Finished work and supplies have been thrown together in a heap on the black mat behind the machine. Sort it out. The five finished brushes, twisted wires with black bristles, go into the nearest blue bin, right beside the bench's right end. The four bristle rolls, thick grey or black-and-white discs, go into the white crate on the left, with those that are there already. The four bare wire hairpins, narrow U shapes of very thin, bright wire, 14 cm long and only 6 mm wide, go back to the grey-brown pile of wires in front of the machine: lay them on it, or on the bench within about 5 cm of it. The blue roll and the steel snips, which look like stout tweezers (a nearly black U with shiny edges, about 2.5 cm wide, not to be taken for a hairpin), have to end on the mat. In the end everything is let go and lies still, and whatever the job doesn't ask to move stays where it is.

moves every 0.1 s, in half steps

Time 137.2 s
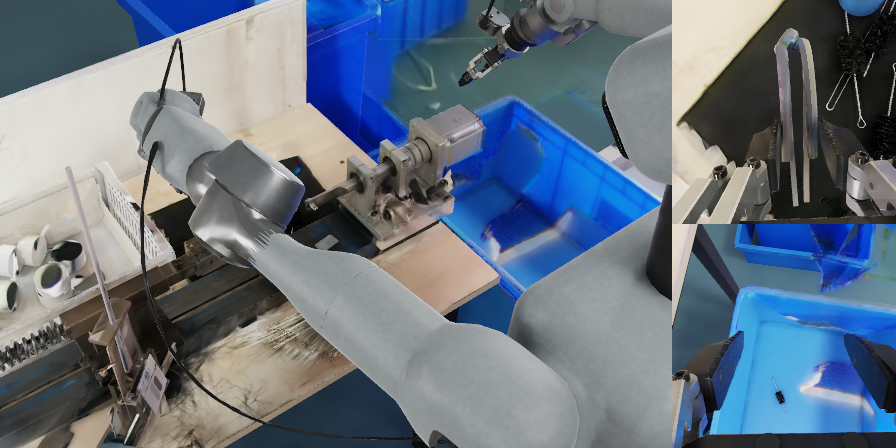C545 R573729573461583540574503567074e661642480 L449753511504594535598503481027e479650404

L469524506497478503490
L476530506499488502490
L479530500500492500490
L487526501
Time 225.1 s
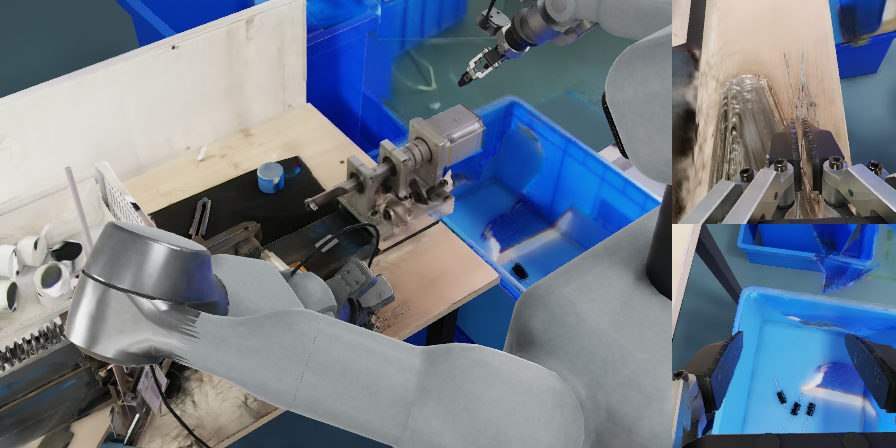C545 R573729573460583539574504568074e663646480 L522761452536578551554528420005e458634362

L501516498
L501516498
L501510498
hold
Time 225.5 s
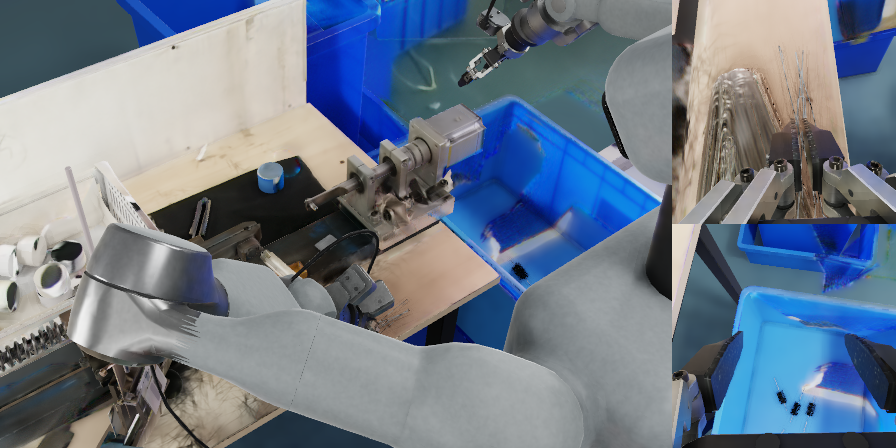C545 R573729573460583539574504568074e663646480 L522763452536578551554527420005e458635363

hold
hold
hold
hold
L500498500502500501514
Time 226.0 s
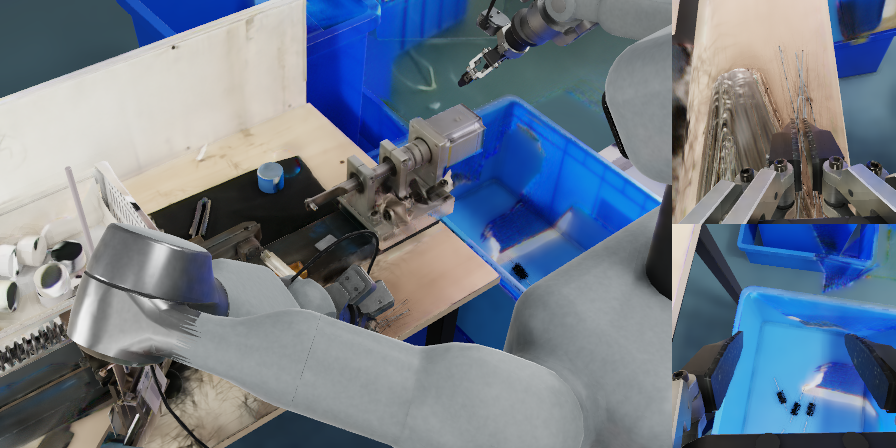C545 R573729573460583539574504568074e663646480 L522763452536578552554528421006e458635363

L500498500502500501513
L502492499500500500510
L500484500
L499444502
